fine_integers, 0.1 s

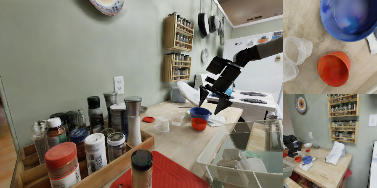R 291 144 119, 43 16 -89, -73 -51 -45, 73. Camera 130 688 289, 74 -64 -20, -66 -75 -1
29051,14376,11854,-24215,13041,-4372,7291

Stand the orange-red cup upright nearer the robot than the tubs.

done
